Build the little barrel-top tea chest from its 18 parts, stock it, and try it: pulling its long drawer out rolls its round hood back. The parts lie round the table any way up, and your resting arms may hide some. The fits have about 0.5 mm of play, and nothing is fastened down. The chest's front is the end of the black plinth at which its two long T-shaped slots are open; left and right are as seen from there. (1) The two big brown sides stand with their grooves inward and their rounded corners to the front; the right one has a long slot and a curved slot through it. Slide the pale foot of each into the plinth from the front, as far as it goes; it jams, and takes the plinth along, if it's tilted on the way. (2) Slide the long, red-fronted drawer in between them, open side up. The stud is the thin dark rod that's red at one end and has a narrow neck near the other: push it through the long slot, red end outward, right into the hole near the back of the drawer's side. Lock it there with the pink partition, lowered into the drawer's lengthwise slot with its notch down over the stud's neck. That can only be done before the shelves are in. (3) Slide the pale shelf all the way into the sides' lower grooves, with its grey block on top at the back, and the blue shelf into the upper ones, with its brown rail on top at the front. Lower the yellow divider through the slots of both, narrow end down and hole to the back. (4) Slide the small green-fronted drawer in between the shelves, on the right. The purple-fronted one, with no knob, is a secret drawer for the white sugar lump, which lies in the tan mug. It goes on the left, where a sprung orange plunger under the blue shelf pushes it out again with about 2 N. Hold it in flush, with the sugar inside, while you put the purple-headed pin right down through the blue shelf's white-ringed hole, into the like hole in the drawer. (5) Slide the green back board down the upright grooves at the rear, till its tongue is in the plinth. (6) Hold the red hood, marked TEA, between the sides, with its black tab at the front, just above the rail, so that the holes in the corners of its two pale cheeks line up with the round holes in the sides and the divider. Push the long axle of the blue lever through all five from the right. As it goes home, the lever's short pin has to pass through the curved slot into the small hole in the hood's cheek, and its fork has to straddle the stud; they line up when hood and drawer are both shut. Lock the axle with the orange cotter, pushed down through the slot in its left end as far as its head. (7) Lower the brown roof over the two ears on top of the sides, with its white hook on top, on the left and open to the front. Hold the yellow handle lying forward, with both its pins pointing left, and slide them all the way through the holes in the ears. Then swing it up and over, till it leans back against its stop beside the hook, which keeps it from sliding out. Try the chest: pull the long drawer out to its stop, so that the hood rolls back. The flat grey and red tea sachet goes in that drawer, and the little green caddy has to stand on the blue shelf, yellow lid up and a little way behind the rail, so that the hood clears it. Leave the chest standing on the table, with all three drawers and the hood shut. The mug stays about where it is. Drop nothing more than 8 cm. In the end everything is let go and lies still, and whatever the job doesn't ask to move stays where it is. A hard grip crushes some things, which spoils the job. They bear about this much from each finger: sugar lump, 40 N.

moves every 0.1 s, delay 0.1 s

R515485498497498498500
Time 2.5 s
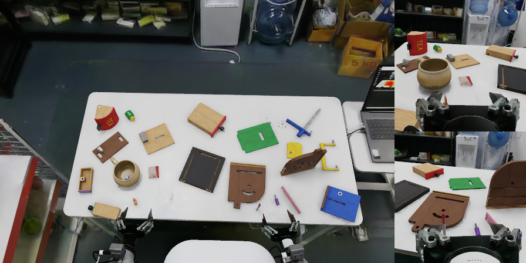C562 R567812328491549587599495513090e585748175 L441809331511543590599492492090e407750180

R531470495495495496500
R540459497496494494500
R540461496495495494500
R539461496495495494500
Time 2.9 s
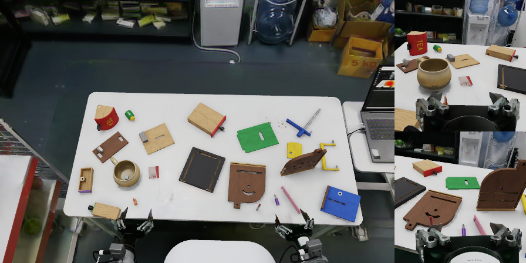C562 R578801325488556582598492520090e592741174 L441809331511543590599492492090e407750180

R540461496495494494500
R540461495495494494500e530460504
R541461496495495494500e529458505
R540464495494495494500
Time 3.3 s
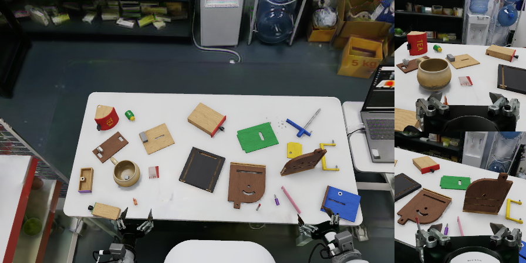C562 R595784322485565575595488530090e604727175 L441809331511543590599492492090e407750180

R542463495495495494500
R543462496495495494500e519463507
R543463496495496494500e520459509
R527479497497497496500
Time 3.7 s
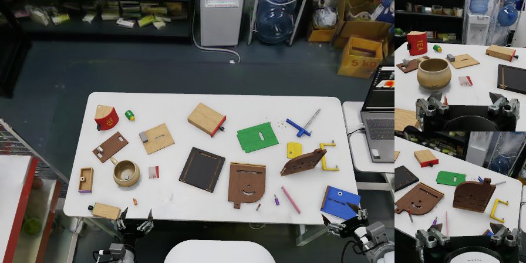C562 R610769320484572568591484539090e611715178 L441809331511543590599492492090e407750180

R511493499
hold
hold
hold
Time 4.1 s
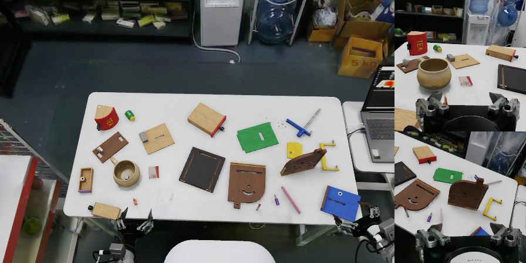C562 R613767319484572567590483539090e613711178 L441809331511543590599492492090e407751180

L500480508
L500460516
L500444523
L501444523
L501444523
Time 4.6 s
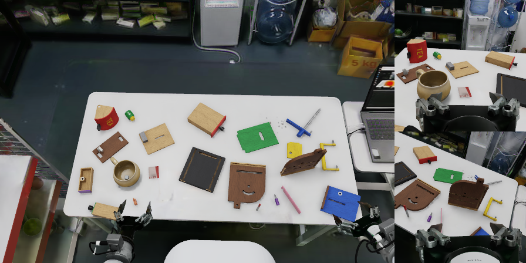C562 R613767319484572567590483539090e613710178 L441793337511544589599491492090e406754184

L500443523
L499443523
L499443523e480518540
L500443523e464510551
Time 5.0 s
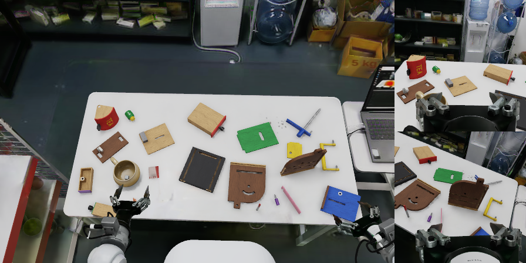C562 R613767319484572567590483539090e613710178 L441773345511545589599490493090e404760194

Re501500501 L501463515503501502500e482508532
L501483507503501501500
L500498501
hold
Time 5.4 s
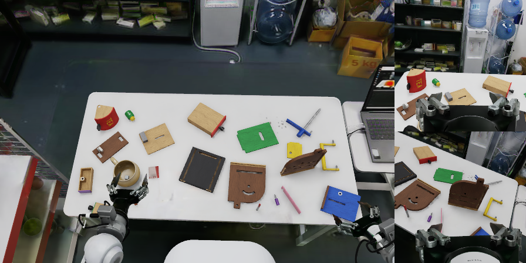C562 R613767319484572567590483539090e613710178 L442764349511542590599491492090e398763203

hold
L498499501500500501500e499500502
L495497502501499503500e496499502
L491493505503499505500e494498503
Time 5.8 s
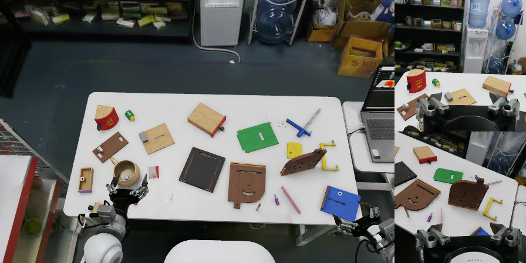C562 R613767319484572567590483539090e613710178 L441764349510542590599493492090e398762203

L489490506504499507500e491496504
L484487508505499510500e487493506
L481482510506499513500e484491508
L478476512508499515500e481490509
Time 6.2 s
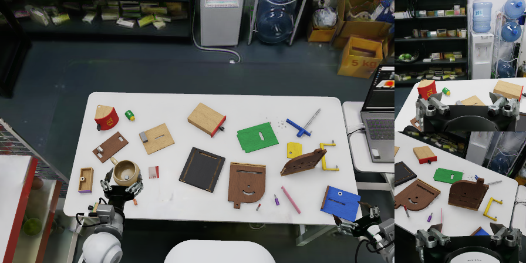C562 R613767319484572567590483539090e613710178 L436759352504537593600505494090e394760205

L477469513510499516500e479487510
L478465513510499518500e477485512
L480459513512499521500e475483514
L483451514514500522500e474480515
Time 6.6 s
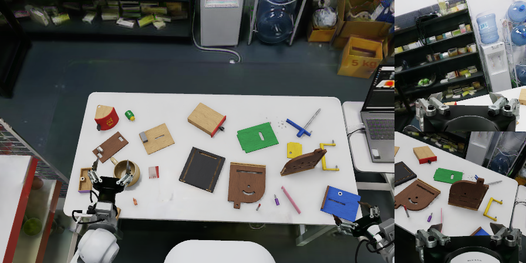C562 R613767319484572567590483539090e613710178 L427746357495522597595530498090e385755210

L488446512515500523500e474478517
L494439511516501525500e473475518
L503435508517503526500e473472519
L511431505519504528500e474469520
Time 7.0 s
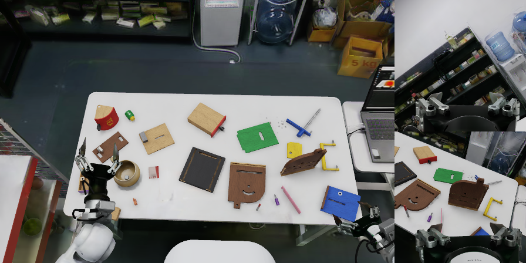C562 R613767319484572567590483539090e613710178 L423718362493492599576564510090e374744218

L521431501520504529500e475466521
L532432496521506529500e476464523
L543435490522508530500e478460522
L551441484522508532500e480458523
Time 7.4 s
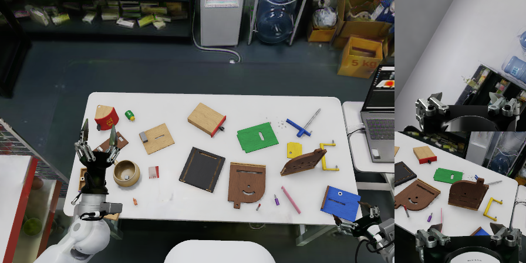C562 R613767319484572567590483539090e613710178 L436689360512461591545584530090e364729227

L560448478522509532500e483456524
L568457472523511533500e486453525
L574469466523512534500e489451525
L576483462523513534500e492450524
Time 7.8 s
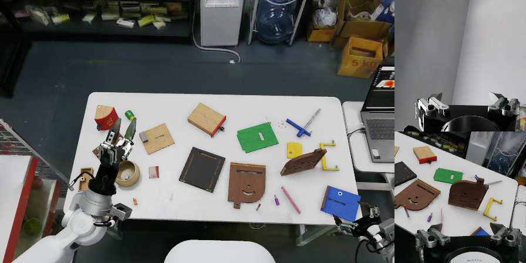C562 R613767319484572567590483539090e613710178 L459672349543446573515584553090e359713235

L576497457523515535500e496449524
L572514455522515535500e500446522
L570529452522516537500e504445524
L561542453521516537500e507446521
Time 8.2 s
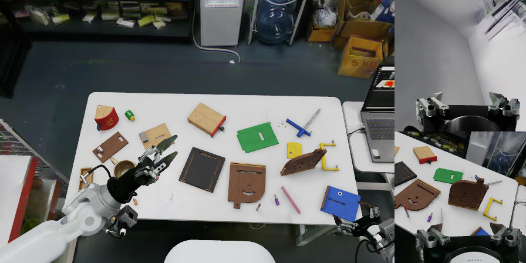C562 R613767319484572567590483539090e613710178 L494675327585462537490556582090e358689246

L549552456521515536500e511447520
L538561458521516536500e515448519
L525567463520516536500e519449518
L511570470520516536500e522450516
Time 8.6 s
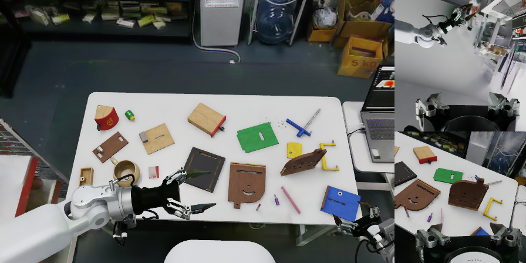C562 R613767319484572567590483539090e613710178 L510701309599505509490521597090e364668254

L499572476520516535500e525452515
L488571484520516535500e528455514
L478567491519515534500e530457512
L469560499519515533500e532459510
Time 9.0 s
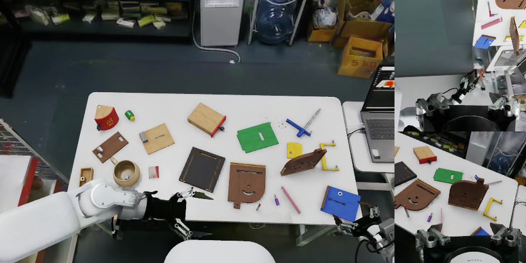C562 R613767319484572567590483539090e613710178 L506731301585553496512490599090e375649259

L462554506518515532500e533462509
L459545513518514531500e535465508
L457536518518514529500e535468506
L456527522517514528500e535471504
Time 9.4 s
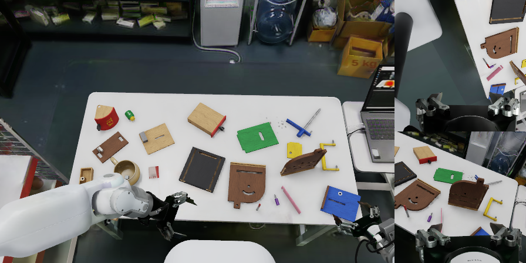C562 R613767319484572567590483539090e613710178 L488751306552585501541474588090e389635262

L457520527516513527500e535474504
L460512529516513525500e535476503
L464506530515512522500e534479501
L468500530514511521500e532482500
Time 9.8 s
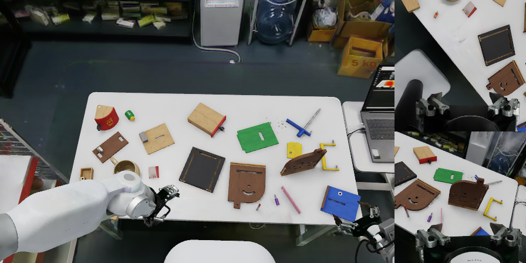C562 R613767319484572567590483539090e613710178 L471757318520597517566474571090e403625263

L472496530513511519500e530485500
L477493528512511517500e528487500
L481491526511509516500e526489500
L486490523509508514500e524491500
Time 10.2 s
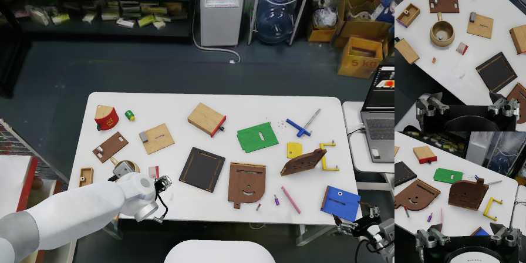C562 R613767319484572567590483539090e613710178 L462756329501595531580480557090e413620263

L489490520508508512500e521492499
L491490518507506509500e517494498
L494492513505505507500e513496499
L496494510504504505500e510497500
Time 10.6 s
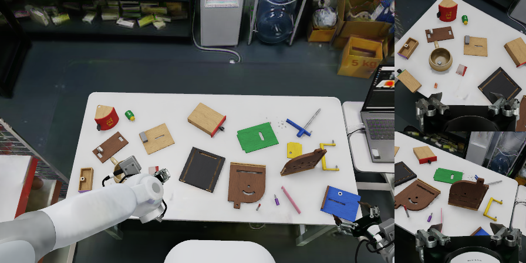C562 R613767319484572567590483539090e613710178 L458752337491590542588487546090e421617263

L498496506502502503500e506498500
L499498503e503499501
hold
hold
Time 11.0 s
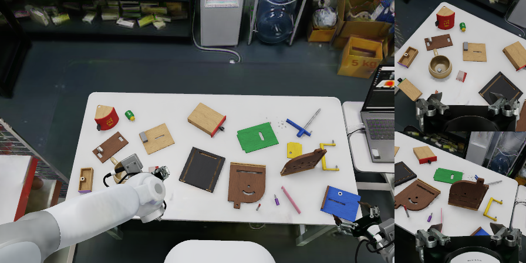C562 R613767319484572567590483539090e613710178 L457751339489589545589489544090e423616263

hold
hold
L503509504500493496460
L505517509500486492460
L507522510499485490460
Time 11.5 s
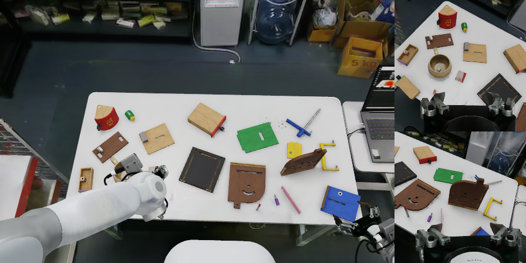C562 R613767319484572567590483539090e613710178 L458752340489589545585486550070e423618266

L507522511499485490465e482520536
L506522511499484490477e480523535
L508523510499484489488
L508523511499484490500
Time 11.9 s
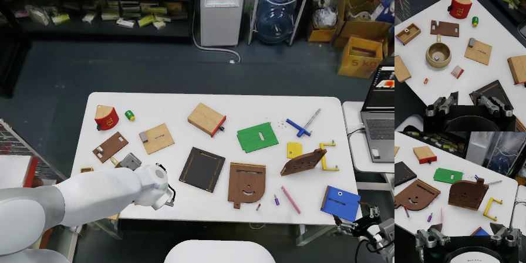C562 R613767319484572567590483539090e613710178 L460761345492591542569475568027e418625279

L507523510499484490500
L507522511499484490500
L506522510499484490500e500516521
L507522511500484490500e505513519
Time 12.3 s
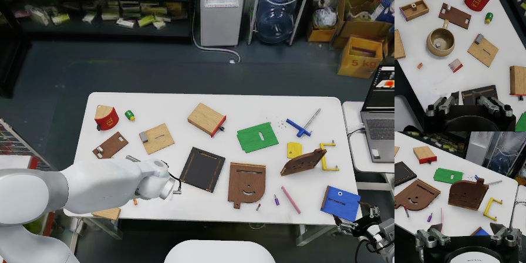C562 R613767319484572567590483539090e613710178 L464769350496592539546467583025e414633289

L503522511499484491500
L503523510499484491500
L506522512500484491500e503515518
L507523510499484490500e510511516
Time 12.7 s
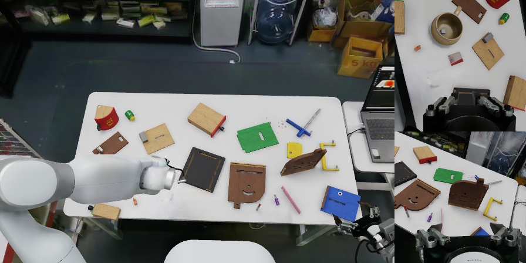C562 R613767319484572567590483539090e613710178 L468779355501593538516463591025e414641298

L503522512499484491500
L501523511499484491500
L505522511499484491500e503517515
L506522510499484490500e507514514
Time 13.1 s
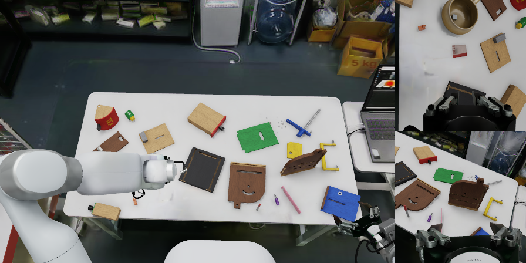C562 R613767319484572567590483539090e613710178 L470787359506593537489464593025e414648304

L503522512500484491500
L501524510499484492500
L505523510499484491500
L506521511500484490500
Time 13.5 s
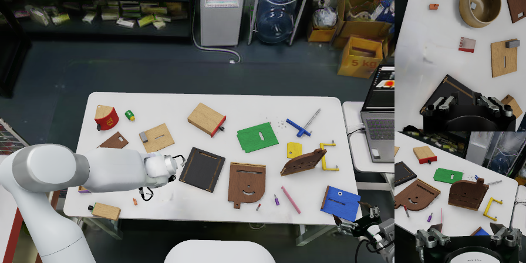C562 R613767319484572567590483539090e613710178 L472795364508592538466467588025e415655309

L505522511499484490500e496524511
L505523510499484490500e497524511
L505522511500484491500
L505523509499484491500
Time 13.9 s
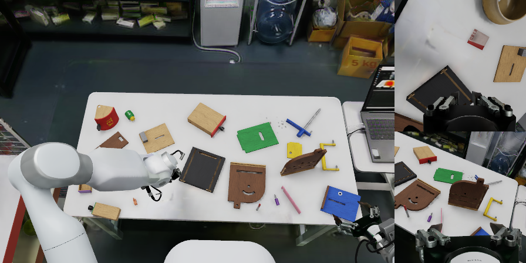C562 R613767319484572567590483539090e613710178 L475803369513591540442474577025e413665313

L506522510499484490500
L505522511499484490500
L504522511499484490500
L504521510500485491500
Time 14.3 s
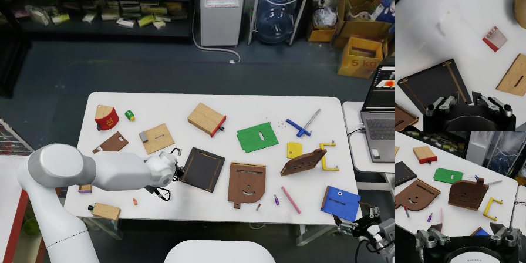C562 R613767319484572567590483539090e613710178 L478812374517589543421486559025e411677317

L503518508500487493500
L503515505499490495500
L501509503499494497500
L501507503499495497500
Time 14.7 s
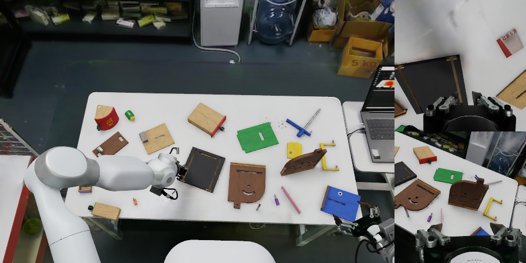C562 R613767319484572567590483539090e613710178 L479817377517588545412493547025e410684318

L501507503500495497500
L500508503500495497500
L500508502499495497500
L500508503499494497500
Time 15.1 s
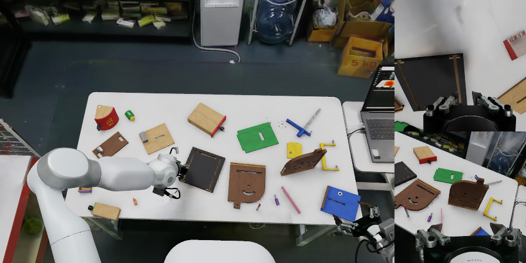C562 R613767319484572567590483539090e613710178 L480820378518587546409498541025e410688319

L501507503500494497500
L500506501500496498500
L499504499
L498502500
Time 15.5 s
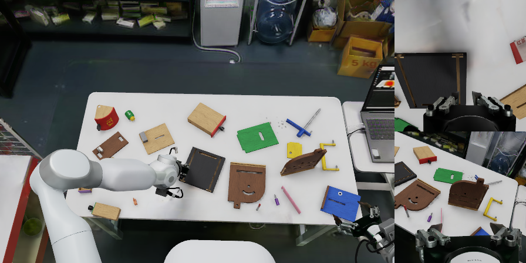C562 R613767319484572567590483539090e613710178 L481822379519586547407501536025e410690319

L499501500
hold
L499501499
L499501499
L499501499
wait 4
L502509504
L504516507
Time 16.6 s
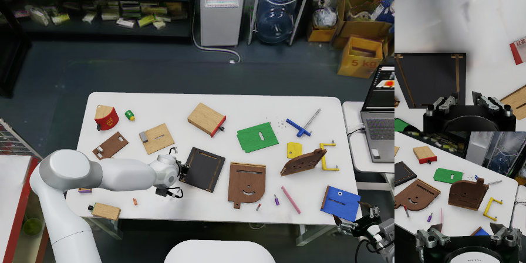C562 R613767319484572567590483539090e613710178 L480822379518586547407501535025e410691319

L505518507
L504514507499501500500
L503511506
L503507506
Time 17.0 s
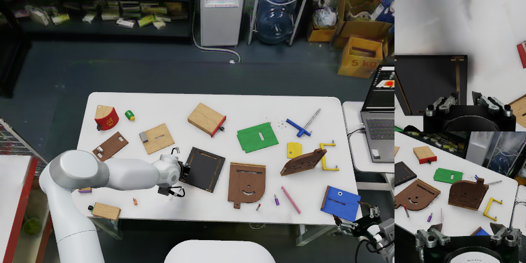C562 R613767319484572567590483539090e613710178 L482829382518587546407501536025e414696321

L503507504
L503506503
L503506503
L503505503
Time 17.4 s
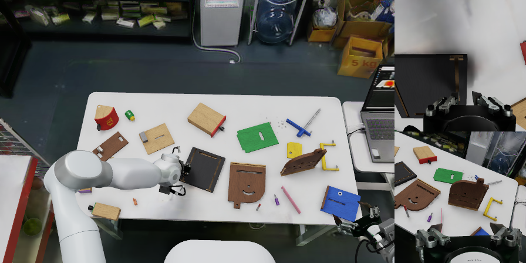C562 R613767319484572567590483539090e613710178 L482832383518587546407501536025e415698321

L502503503
L502502502
L502503502
L502502501
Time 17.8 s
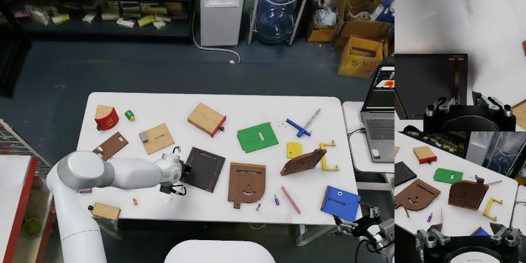C562 R613767319484572567590483539090e613710178 L483833384518587546407501536025e416699322

hold
L501501499500500500476
L501501499500500500476
L499501500500500501486
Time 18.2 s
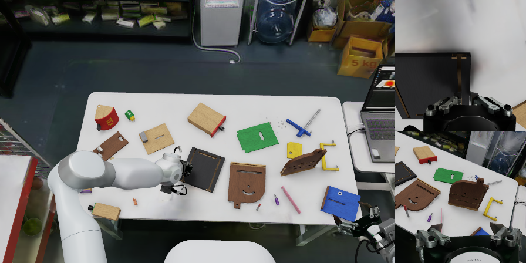C562 R613767319484572567590483539090e613710178 L484833384519587546407501536015e416699322

L499501500500500500487
L498501500500500500487
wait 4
L499499500
L500497500
L500498493500507500490
L500498485500513500490
L500498481500514500490
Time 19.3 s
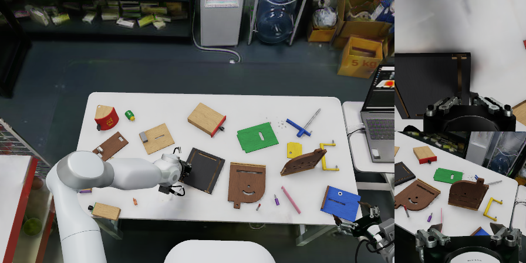C562 R613767319484572567590483539090e613710178 L483833382523587544410501544015e415698321

L502498482500512500490
L503498485499510500490
L504498487499508499490
L504498489500507499490
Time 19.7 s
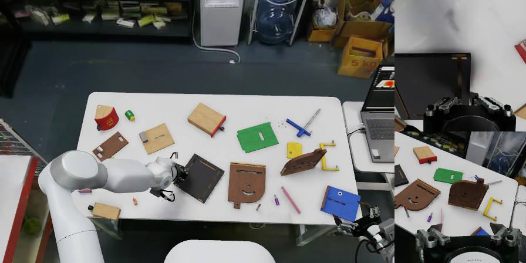C562 R613767319484572567590483539090e613710178 L482833377529587541418501557015e413695320

L505498490500506500490
L505498490499506500490
L505498489499507499490
L505498490500506499490
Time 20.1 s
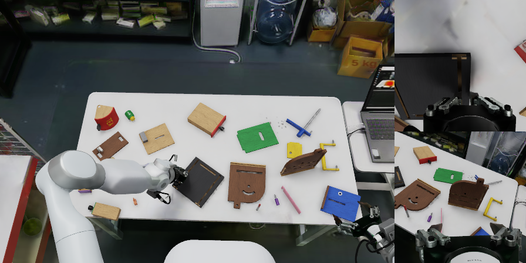C562 R613767319484572567590483539090e613710178 L483833374531587538422500563015e412694320

L504497494
L504497496
L504498498
L504498498
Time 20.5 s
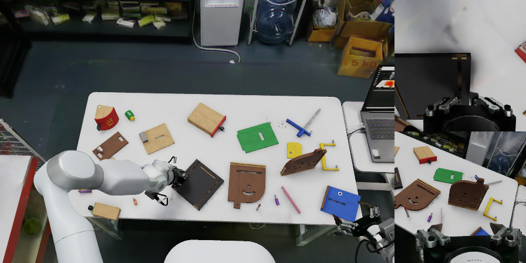C562 R613767319484572567590483539090e613710178 L483833372533587538424500565015e411693320

L504497499
L504497499
L504498499
L504498500
L503498500
L503498500
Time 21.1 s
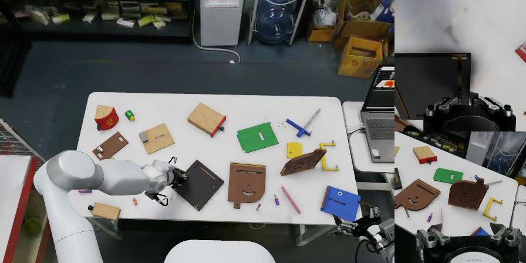C562 R613767319484572567590483539090e613710178 L483833372533587537425501566015e411693320

L502498501
L502498502
L501498502
L501498502
L501499502
L501499502
L501499502
L501499502
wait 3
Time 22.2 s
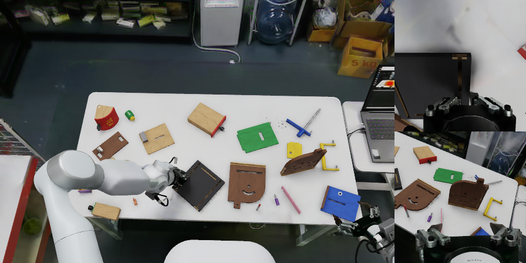C562 R613767319484572567590483539090e613710178 L483833372533587537425501566015e411693320

hold
L499500501500499500514
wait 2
L495505494499500502494
L496505494499500501492
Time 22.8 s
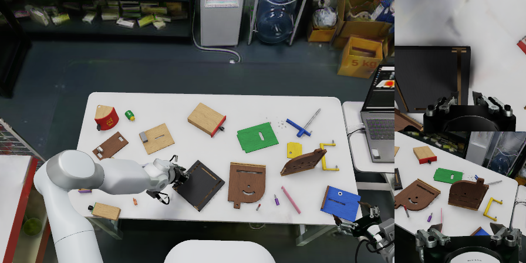C562 R613767319484572567590483539090e613710178 L484831373534586538424501565025e411693320

L497504495499500501494
L498503497
L499502498
hold
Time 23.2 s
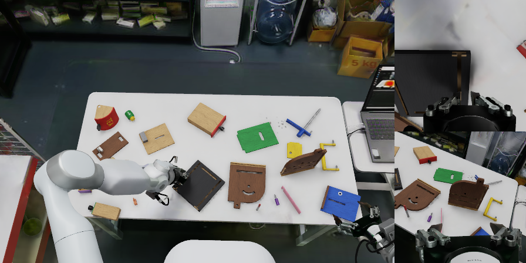C562 R613767319484572567590483539090e613710178 L484832372533587538424501565019e411693320

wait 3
L499498499
L498496498
L497493498
L497491499
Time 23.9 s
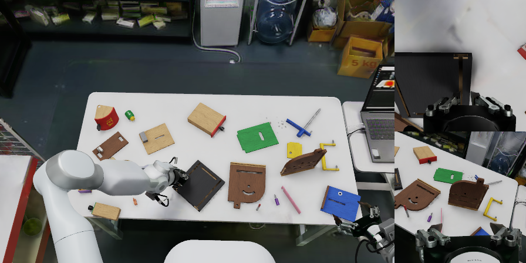C562 R613767319484572567590483539090e613710178 L483831371533587537424501565019e410692319

L495485497
L493480495
L492477493
L492477493
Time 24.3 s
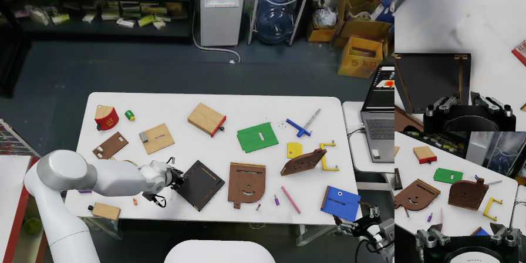C562 R613767319484572567590483539090e613710178 L481825368533587537424501565019e407687317

L495485497
L499494501
L500498501
L500498502
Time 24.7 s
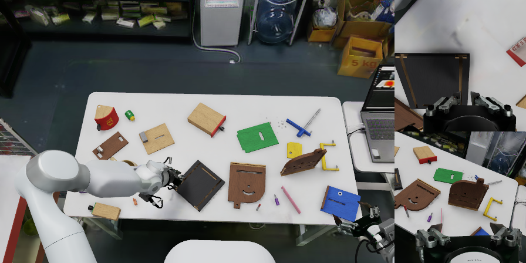C562 R613767319484572567590483539090e615710180 L479822367533587537424501565019e405684316

L500498502
L499498502
L500499502
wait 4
R496504512497493497460
R493508523495485495460
R492509528495482494460
R496511527495483494472e529478550
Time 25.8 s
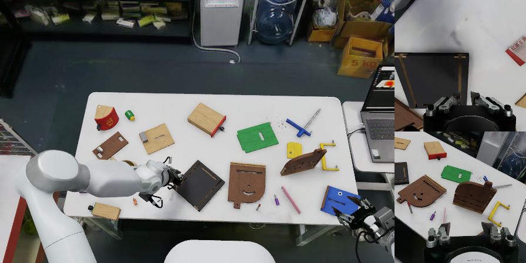C562 R610770327477577560581481555049e623706192 L479822367533587537424501565019e405684316

R494510527495483495483e525480552
R495511527494483494492
R495510528495483494500
R495509528495483494500
